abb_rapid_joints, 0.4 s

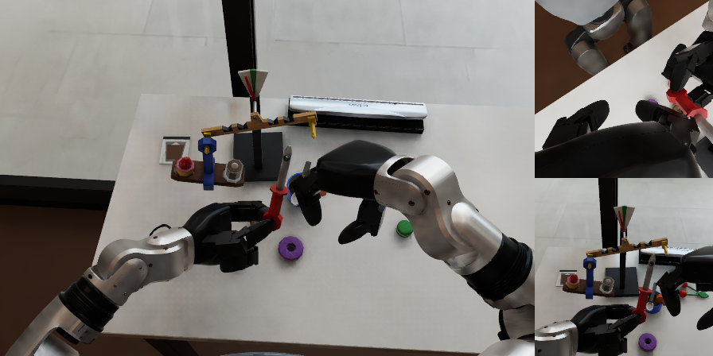R joints -44 -57 27 -30 -7 21 50, 240 -76 180, -36 20 -91, 59 81 -5, 31, tips -13 58 126, -14 97 123, -48 37 56. L joints -25 40 -32 -13 -79 39 16, 263 -3 131, -1 -91 41, 79 -25 -56, 10, tips 19 77 119, 23 94 124, 51 42 48. Camera 0 -6 709, 50 1 -86, 1 -100 -1
T_ROB_R: MoveAbsJ [-44.0,-56.8,27.0,-30.0,-7.1,21.5,50.4], vmax, fine, tool0;
T_ROB_R: g_MoveTo 30.5;
T_ROB_R: Set_thumb [-13.5,58.1,125.9];
T_ROB_R: Set_index [-13.9,96.5,123.1];
T_ROB_R: Set_middle [-48.0,36.6,56.1];
T_ROB_L: MoveAbsJ [-25.0,40.4,-31.9,-12.6,-79.4,39.4,16.3], vmax, fine, tool0;
T_ROB_L: g_MoveTo 10.2;
T_ROB_L: Set_thumb [19.3,76.9,119.4];
T_ROB_L: Set_index [23.0,93.5,124.1];
T_ROB_L: Set_middle [50.9,42.4,47.6];

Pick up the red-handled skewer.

T_ROB_R: MoveAbsJ [-37.0,-50.5,21.7,-8.4,11.3,18.8,56.3], vmax, fine, tool0;
T_ROB_R: g_MoveTo 37.3;
T_ROB_R: Set_thumb [-13.4,58.9,125.7];
T_ROB_R: Set_index [-13.7,95.8,123.0];
T_ROB_L: MoveAbsJ [-24.3,42.0,-32.6,-14.1,-75.8,37.8,11.4], vmax, fine, tool0;
T_ROB_L: g_MoveTo 0.0;
T_ROB_L: Set_index [23.0,93.7,124.2];
T_ROB_L: Set_middle [50.8,42.4,47.5];
